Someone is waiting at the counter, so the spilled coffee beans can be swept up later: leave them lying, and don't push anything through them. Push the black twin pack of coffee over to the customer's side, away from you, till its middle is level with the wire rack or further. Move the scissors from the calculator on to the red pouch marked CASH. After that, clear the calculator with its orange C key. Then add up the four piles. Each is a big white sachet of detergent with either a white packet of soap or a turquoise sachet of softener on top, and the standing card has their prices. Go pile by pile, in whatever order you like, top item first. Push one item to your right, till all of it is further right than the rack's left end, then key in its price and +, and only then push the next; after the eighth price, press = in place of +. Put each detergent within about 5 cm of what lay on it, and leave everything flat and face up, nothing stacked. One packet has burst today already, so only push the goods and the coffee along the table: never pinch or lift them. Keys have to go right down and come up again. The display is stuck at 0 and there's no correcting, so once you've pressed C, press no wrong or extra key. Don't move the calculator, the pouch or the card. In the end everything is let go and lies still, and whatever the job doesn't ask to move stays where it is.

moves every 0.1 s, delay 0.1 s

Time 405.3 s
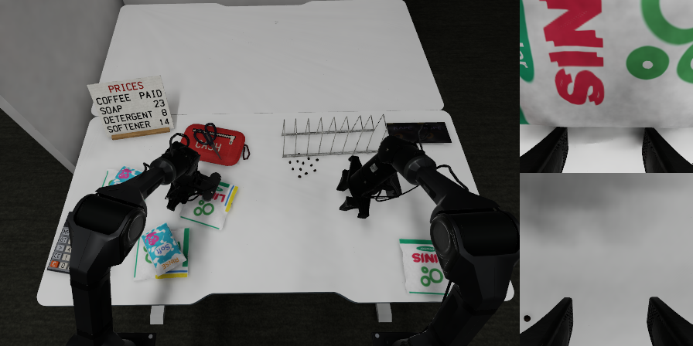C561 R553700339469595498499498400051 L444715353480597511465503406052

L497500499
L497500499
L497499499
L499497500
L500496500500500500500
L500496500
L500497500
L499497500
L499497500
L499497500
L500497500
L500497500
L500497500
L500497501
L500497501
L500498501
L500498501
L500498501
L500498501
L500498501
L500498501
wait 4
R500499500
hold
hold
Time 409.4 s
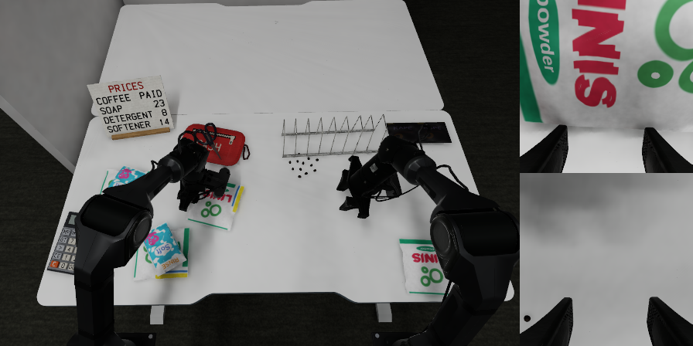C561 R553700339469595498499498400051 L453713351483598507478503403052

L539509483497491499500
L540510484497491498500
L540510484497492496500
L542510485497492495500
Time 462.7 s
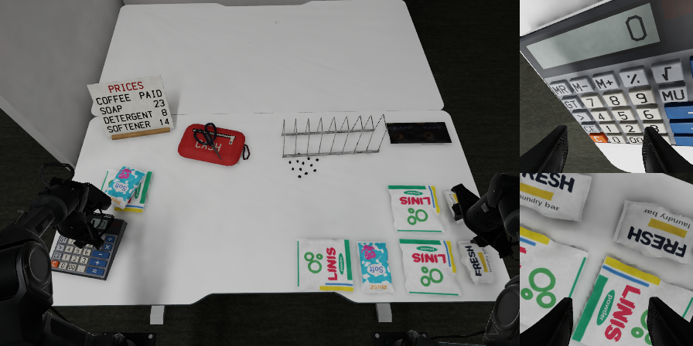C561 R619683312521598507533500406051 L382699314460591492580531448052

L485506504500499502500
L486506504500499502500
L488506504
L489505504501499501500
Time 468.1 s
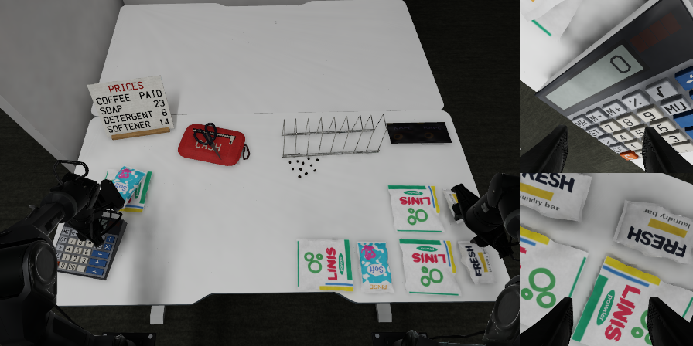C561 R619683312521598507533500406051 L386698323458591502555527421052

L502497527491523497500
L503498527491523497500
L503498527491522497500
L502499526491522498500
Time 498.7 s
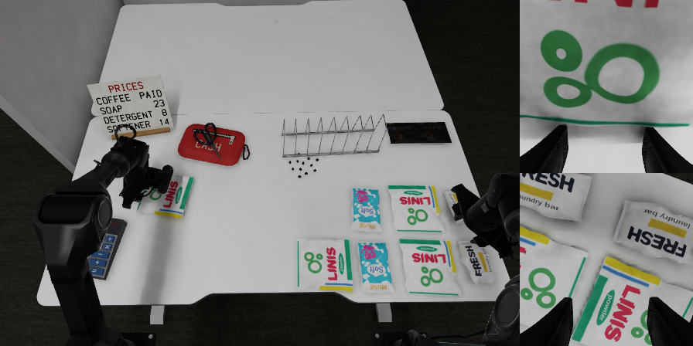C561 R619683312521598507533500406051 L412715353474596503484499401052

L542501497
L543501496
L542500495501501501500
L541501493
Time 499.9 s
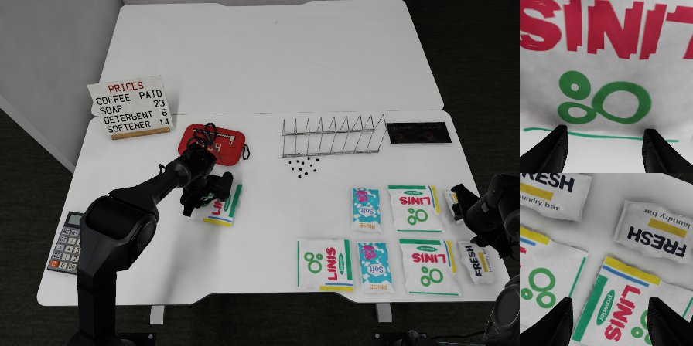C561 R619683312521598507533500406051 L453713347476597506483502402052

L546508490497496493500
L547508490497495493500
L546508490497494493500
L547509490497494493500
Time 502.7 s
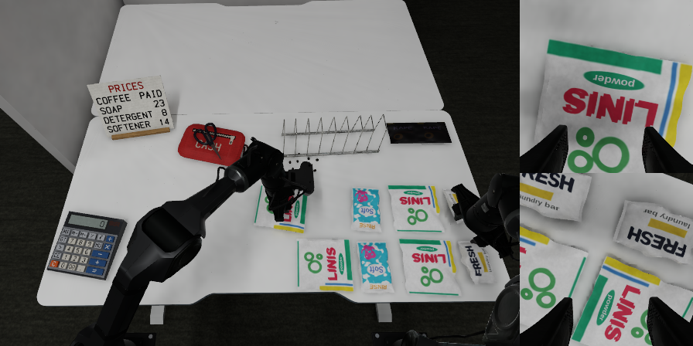C561 R619683312521598507533500406051 L516703339523597501499501400052

hold
hold
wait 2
L488502502500502503500
L478504504500504506500
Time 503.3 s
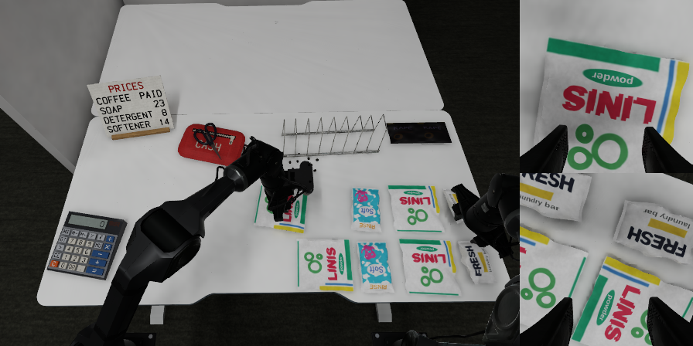C561 R619683312521598507533500406051 L516703339523597500499501400052

L468505505500505508500
L463504507501506510500
L461503507502507511500
L461503507502507511500
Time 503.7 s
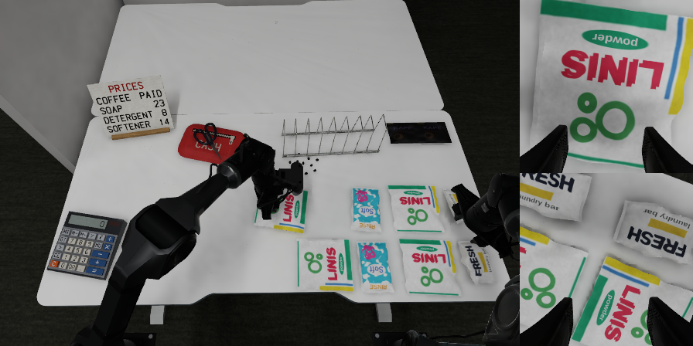C561 R619683312521598507533500406051 L507705340516599499494499400052

L461503506502507511500
L462503506502507510500
L472502505501505508500
L484509503501503505500
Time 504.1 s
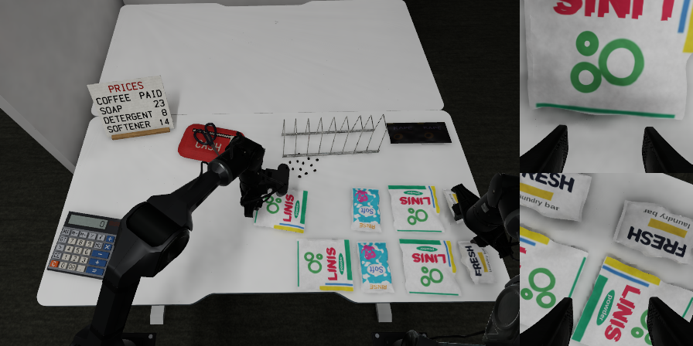C561 R619683312521598507533500406051 L495706342505600499487500401052

L493514502501502502500
L497518501
L498518503
L499518503
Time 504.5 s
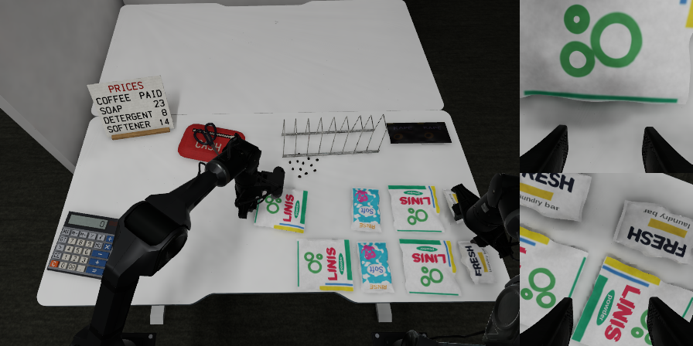C561 R619683312521598507533500406051 L493708342503600498485499401052

L499517503
L499516503
L499515502
L498515502
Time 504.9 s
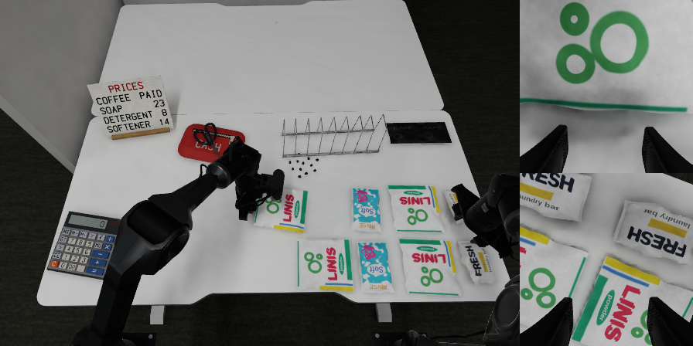C561 R619683312521598507533500406051 L493712342503600499485499401052

L498515502
L499512502
L499509502
L499507502
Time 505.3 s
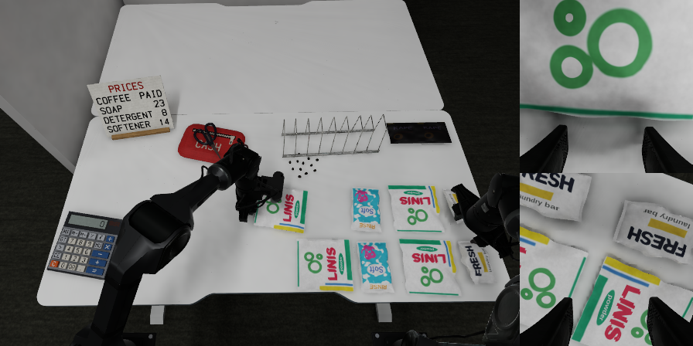C561 R619683312521598507533500406051 L493714342503600499485499401052

L499507502
L499507502
L499506502
L499503501
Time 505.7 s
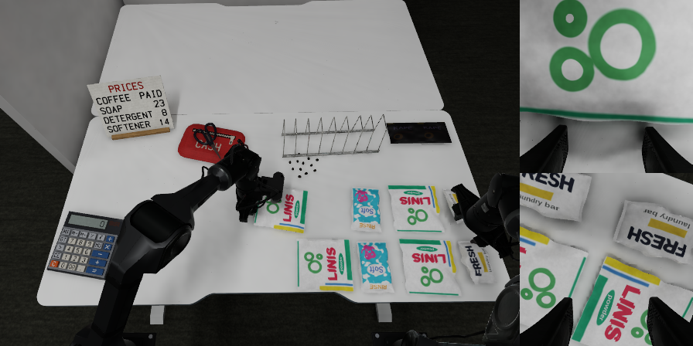C561 R619683312521598507533500406051 L493715342503600499485499401052

hold
hold
hold
hold
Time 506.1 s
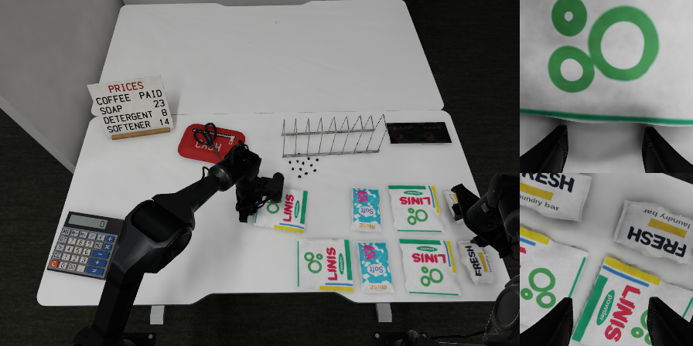C561 R619683312521598507533500406051 L493716343503600499485500401052

L500501500
L500503500
L500503500
L500503500
L500503500
L500502500
L500502500
L500503499
L500502500
L500502500
L500502499
L500502499
L500502499
L499502499
L500502499
L503500500500501501500
L507498501500502501500
L511498500
L515498499
L519498495499498500500
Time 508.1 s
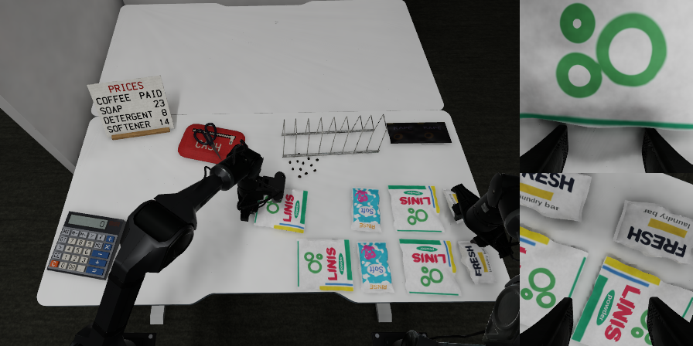C561 R619683312521598507533500406051 L494716344502600500483501401052

L521498492499495499500
L523498490499492499500
L525498489499491498500
L526498490498491497500
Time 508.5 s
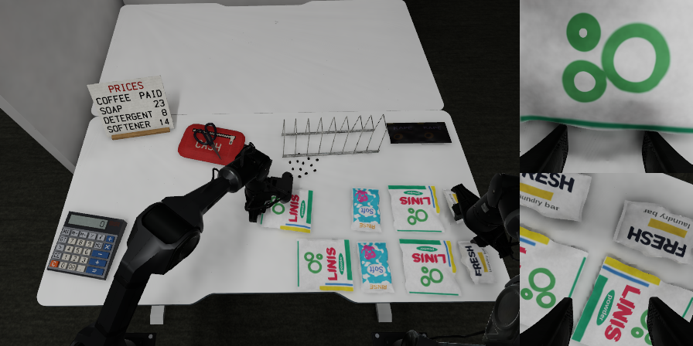C561 R619683312521598507533500406051 L499716343503600501488502401052

L527498490498492497500
L527498491498493496500
L528498491498495495500
L528498492498496493500
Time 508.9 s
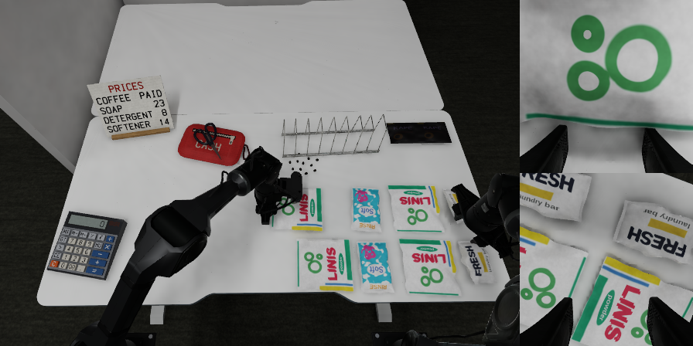C561 R619683312521598507533500406051 L506716342505600502495503400052

L529498493498497492500
L529498495498499491500
L531498497498500490500
L530498497499501489500
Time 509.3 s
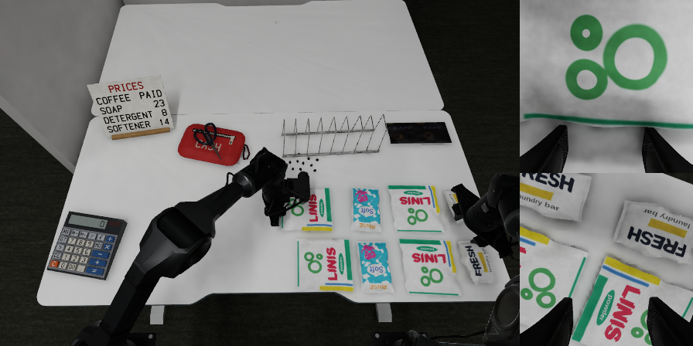C561 R619683312521598507533500406051 L512716340511599501498501400052

L528498498499502489500
L525498498499502490500
L523498498499502491500
L513496497500501493500
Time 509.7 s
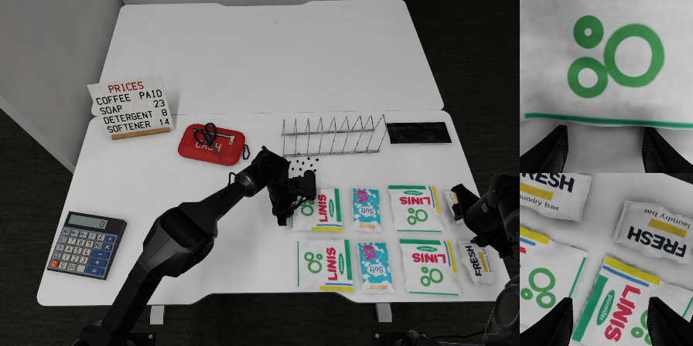C561 R619683312521598507533500406051 L519716340521598500497500400052

L505495497500501495500
L495485498
L488474498
L485463497
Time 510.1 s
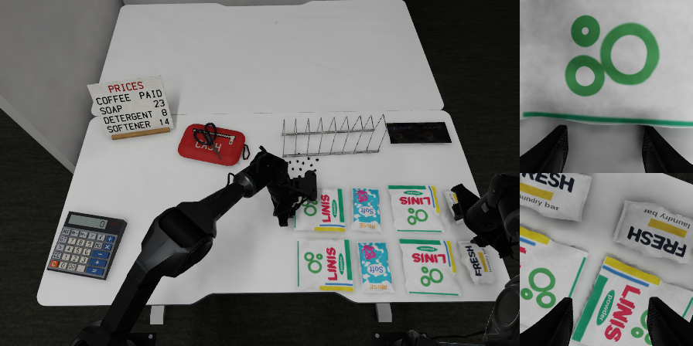C561 R619683312521598507533500406051 L520716340525597499495501400052

L485452500
L492458501
L497470499
L500482498
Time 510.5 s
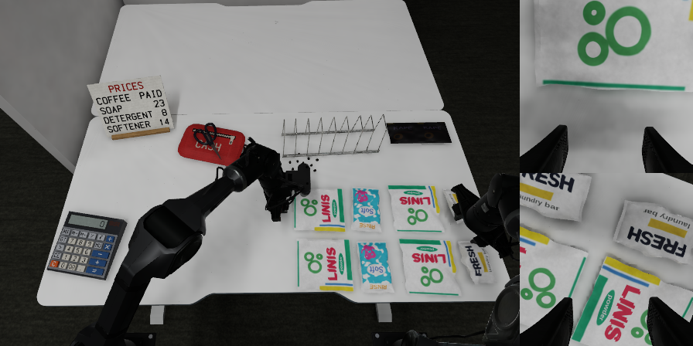C561 R619683312521598507533500406051 L515707341525597500496501400052

L501485498
L502485498
L502485498
L502487499
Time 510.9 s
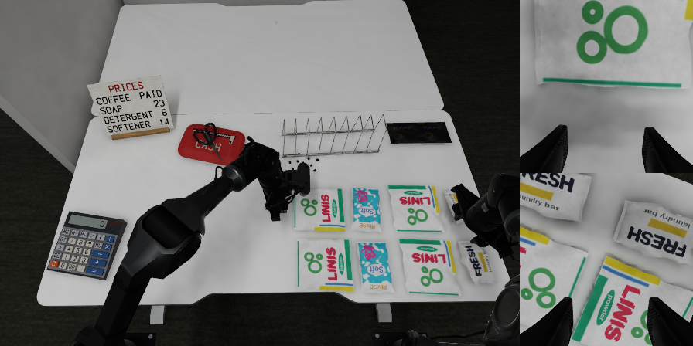C561 R619683312521598507533500406051 L515706340525597499495501400052

L502490500
L501494501
L501497501
L501498501
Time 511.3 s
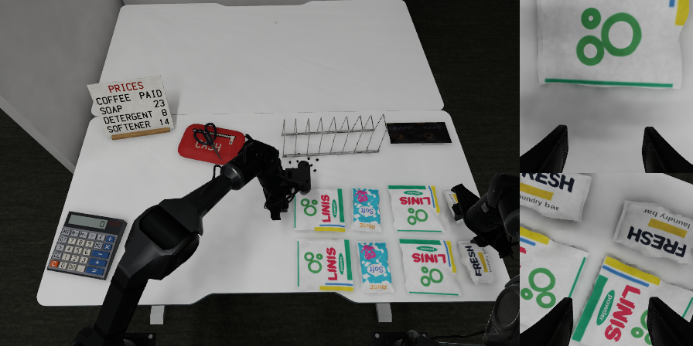C561 R619683312521598507533500406051 L515704340526597499495500400052

hold
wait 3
L487500497500497502500
L474499495500494504500
L462499493500491506500
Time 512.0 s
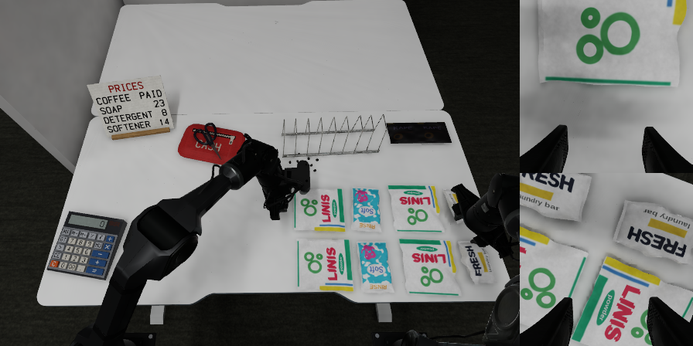C561 R619683312521598507533500406051 L514703339525597498496500400052

L457500496501489507500
L455501497502489507500
L454501496502489507500
L454501495502489507500
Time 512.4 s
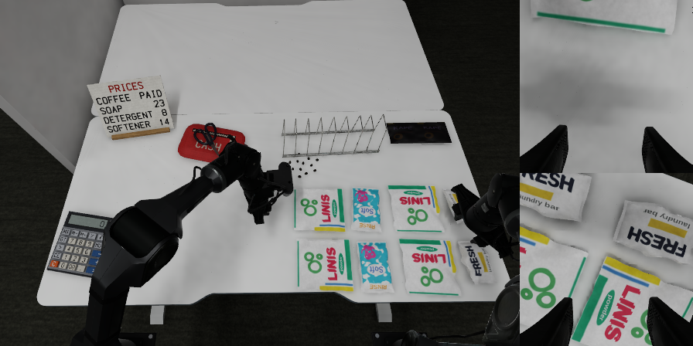C561 R619683312521598507533500406051 L501701336519598500506499400052

L454501495502489507500
L455501495502489507500
L455501495501490507500
L455501495501490507500
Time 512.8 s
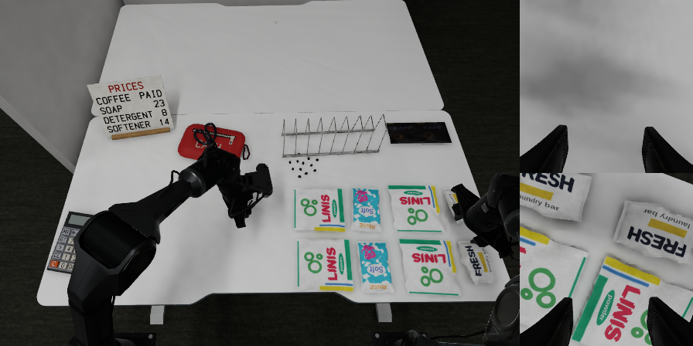C561 R619683312521598507533500406051 L487700334512599503518500402052

L454501495501490507500
L454501494502490507500
L454501494502490507500
L454501494502490507500
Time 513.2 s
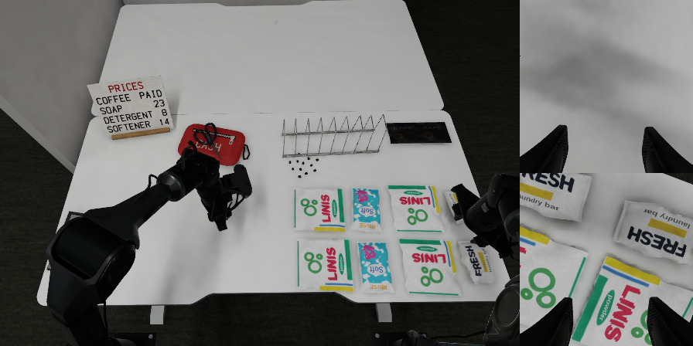C561 R619683312521598507533500406051 L472699332505600504529502404052

L454501494501490507500
L454501494501490507500
L454501493501490507500
L454501493501490508500
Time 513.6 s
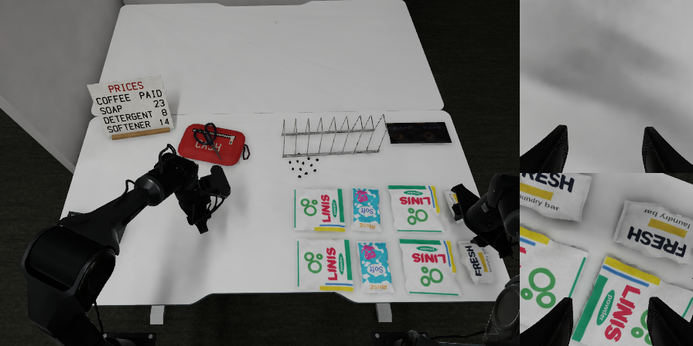C561 R619683312521598507533500406051 L458698330498600504540505408052

L454501493501490508500
L454501492501490508500
L453501492501490507500
L453502492501490507500
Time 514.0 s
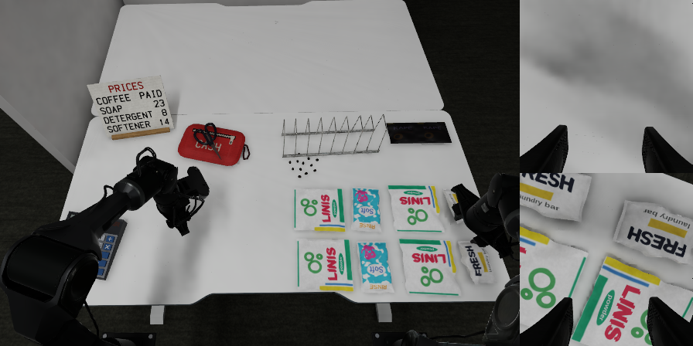C561 R619683312521598507533500406051 L444697328491599504550508414052

L454502492501490507500
L454503492501491508500
L454503492501491508500
L454503492500491507500
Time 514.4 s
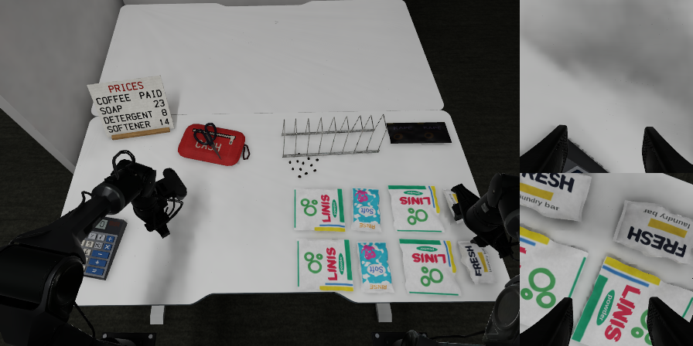C561 R619683312521598507533500406051 L430696326484599503559512420052

L454504491500491507500
L454504491500491507500
L454505491501491508500
L455505491501491508500
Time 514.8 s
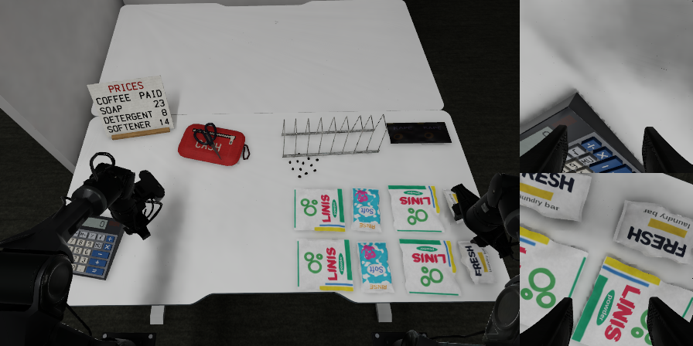C561 R619683312521598507533500406051 L415697323477597501567516427052

L455506491501491508500
L455506491500491507500
L455507491500491507500
L455509491499491507500
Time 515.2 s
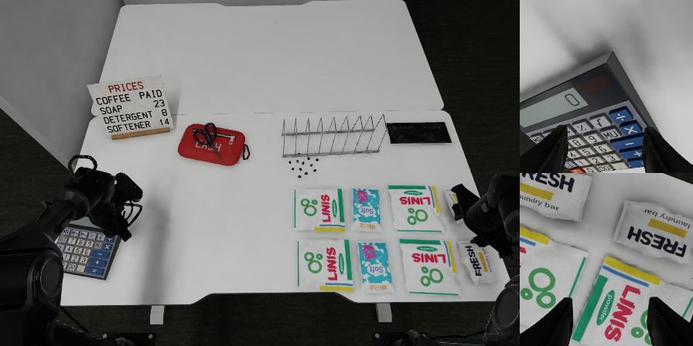C561 R619683312521598507533500406051 L401697321470595499573523436052

L455511490499491507500
L469510492498494505500
L472509493499495504500
L474509494499496504500
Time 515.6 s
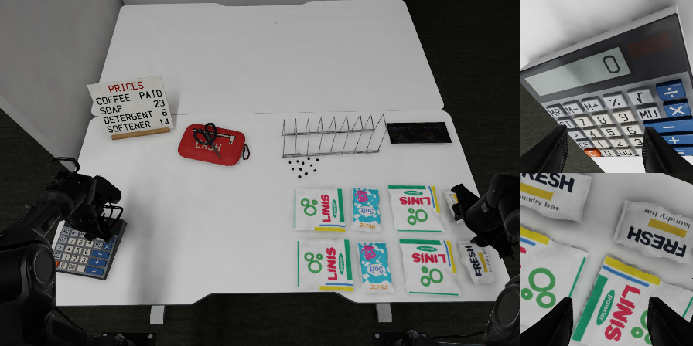C561 R619683312521598507533500406051 L388698319465593496578527444052

L473509495499496504500
L480508497499497504500
L483507499499498503500
L485506500500498503500
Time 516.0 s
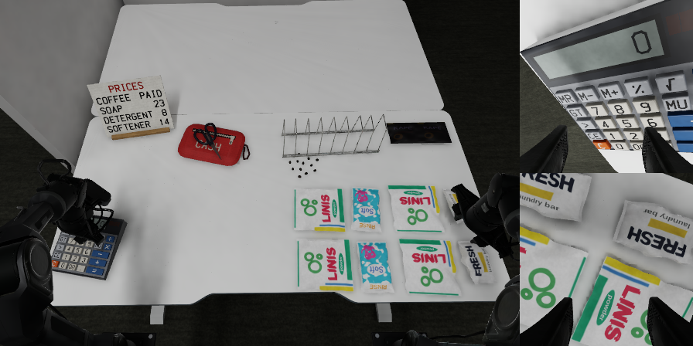C561 R619683312521598507533500406051 L382699317462592493580530448052

L485506500500498503500
L486506499
L487507500499499502500
L488507500499499502500
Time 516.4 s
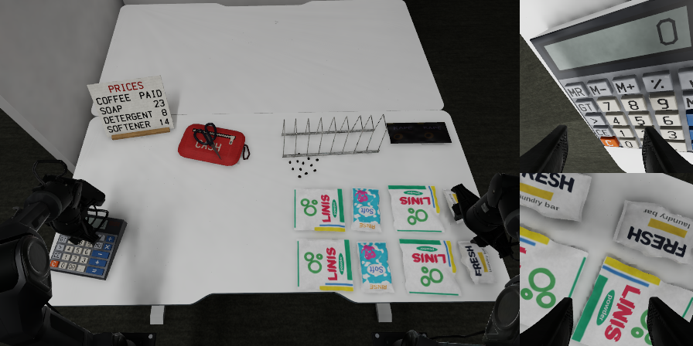C561 R619683312521598507533500406051 L378699316460591493581531451052

L488506500
L489506499499499502500
L492506500
L494506501
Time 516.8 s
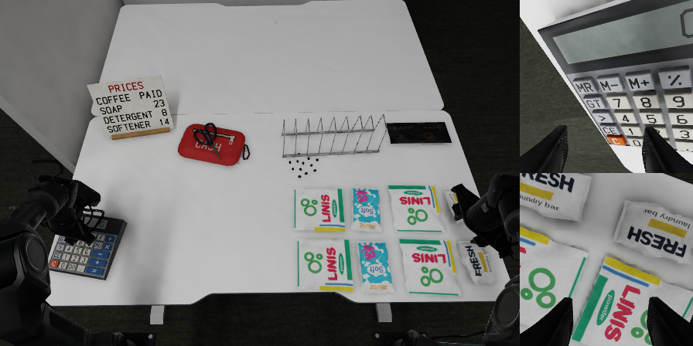C561 R619683312521598507533500406051 L375699316459591491582532452052

L496506501
L497506501
L497505501
L497505501
L498504501
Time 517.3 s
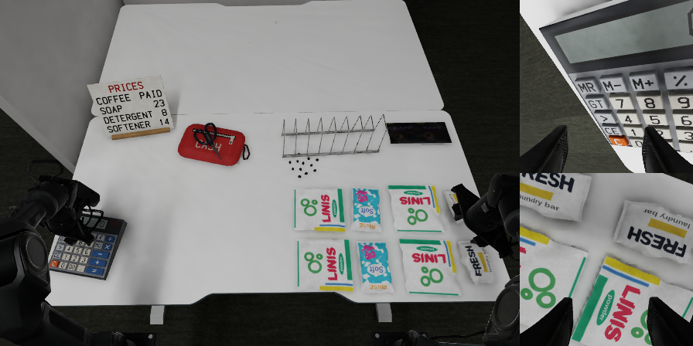C561 R619683312521598507533500406051 L374700316459591491582532452052

L499503501
hold
hold
hold
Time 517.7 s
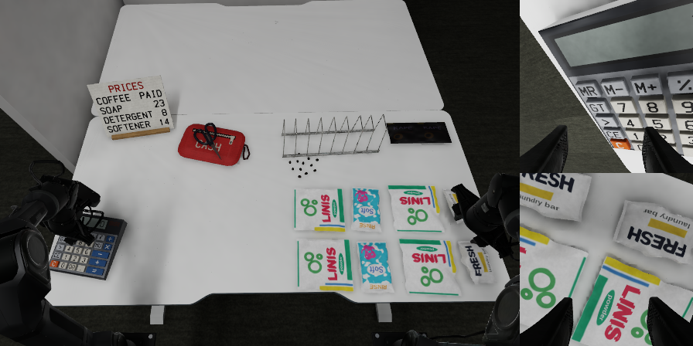C561 R619683312521598507533500406051 L374701316458590491581533452052

hold
L500508499
L499515499
L499520499
L500522497
L502519497
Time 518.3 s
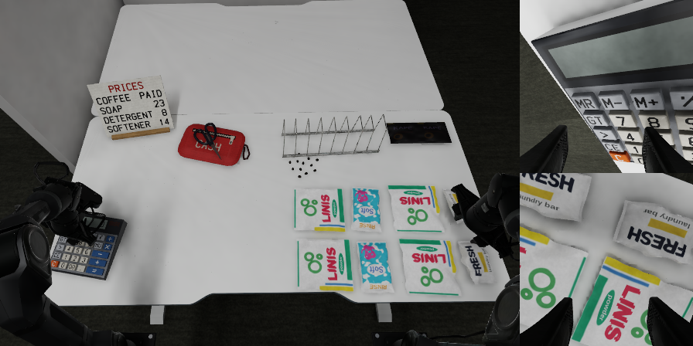C561 R619683312521598507533500406051 L373705317458590492581533452052

L503517497
L504511497
L504508497
L504495496
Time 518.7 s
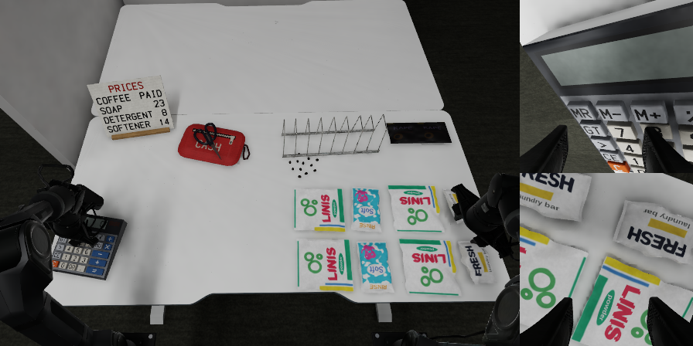C561 R619683312521598507533500406051 L372707317457590492581535453052

L503481496
L510483487
L516487480
L520496472
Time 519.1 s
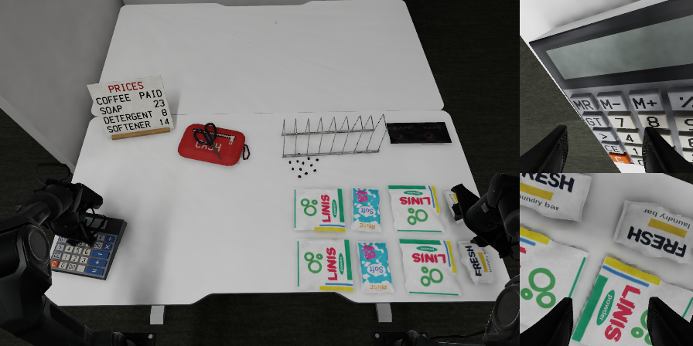C561 R619683312521598507533500406051 L374704316458590493580534451052

L523501468
L523501471
L522500473
L521500474
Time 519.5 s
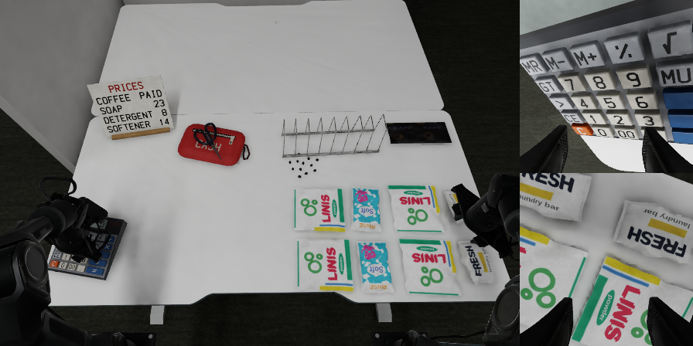C561 R619683312521598507533500406051 L380704306458590490582532452052

L521501474
L515504482
L508508491
L503512498
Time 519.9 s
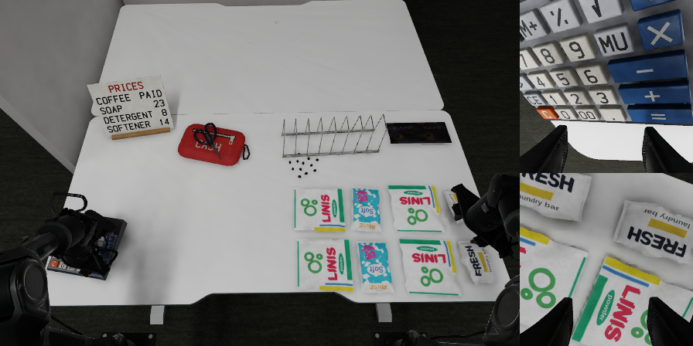C561 R619683312521598507533500406051 L385705298458590490582533452052

L502516499
L504518498
L505517498
L505510497
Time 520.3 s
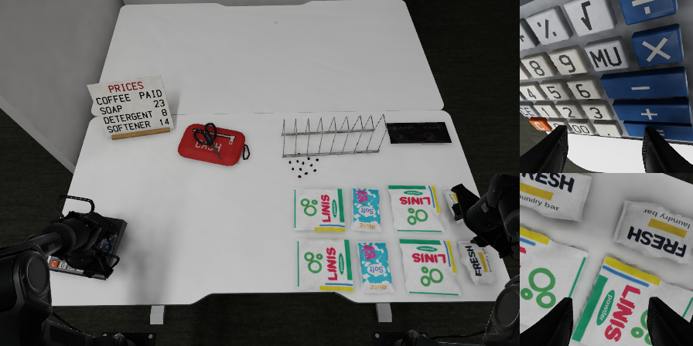C561 R619683312521598507533500406051 L385709299457590492581535453052

L505508496
L504494495
L503480495
L503475495
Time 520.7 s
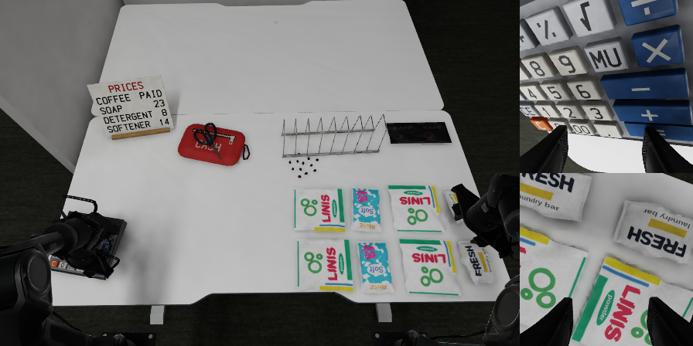C561 R619683312521598507533500406051 L385708299457590493580535452052

L502474496
L504472491504499500500
L506468486509499500500
L508465482513499500500
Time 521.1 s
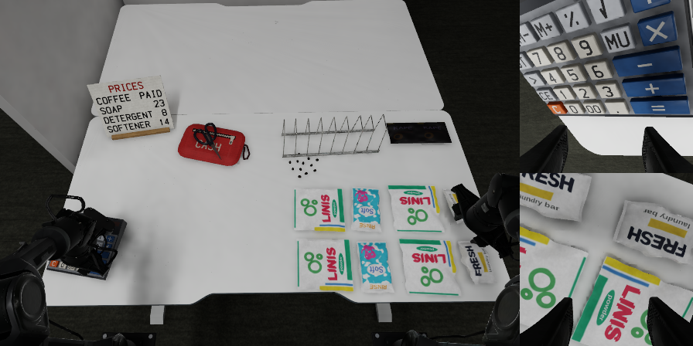C561 R619683312521598507533500406051 L386700299457590497580536452052

L510466479513498499500
L510467479513499499500
L511468479513499499500
L511469479513499499500
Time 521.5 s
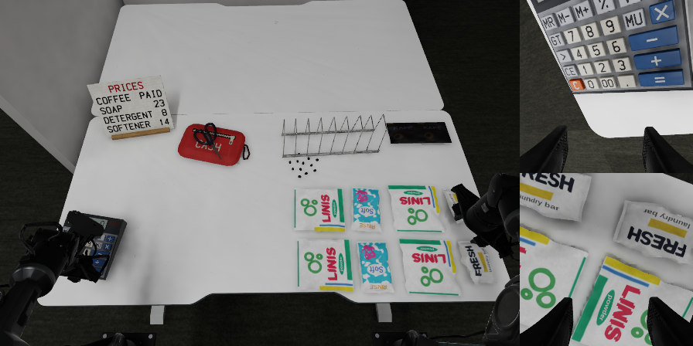C561 R619683312521598507533500406051 L388688295457589512580544460052

L511469479513499499500
L509481484508499498500
L507492489503500498500
L505500494
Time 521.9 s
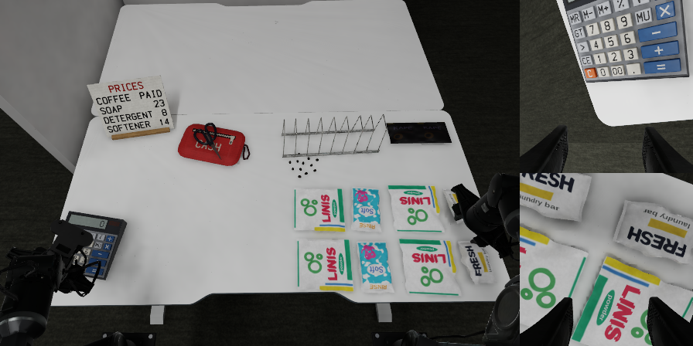C561 R619683312521598507533500406051 L390678290457587524581549467052

L504502495
L503502495
L503502495
L503502496
